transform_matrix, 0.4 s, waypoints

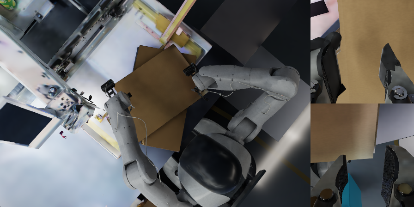R 246 -301 134, -14 -5 -99, -24 -97 8, 32. L 531 16 141, 10 -14 -99, -24 -96 11, 32. Camera 349 -16 1540, 3 -4 -100, -77 -64 0
right matrix: 0.960 -0.238 -0.144 0.246 -0.247 -0.968 -0.048 -0.301 -0.128 0.081 -0.988 0.134; gripper: 0.032
left matrix: 0.966 -0.240 0.099 0.531 -0.225 -0.965 -0.138 0.016 0.128 0.111 -0.986 0.141; gripper: 0.032

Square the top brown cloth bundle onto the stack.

right matrix: 0.952 -0.263 -0.157 0.234 -0.276 -0.959 -0.066 -0.306 -0.133 0.106 -0.985 0.134
left matrix: 0.958 -0.268 0.102 0.542 -0.253 -0.957 -0.139 0.013 0.135 0.107 -0.985 0.140
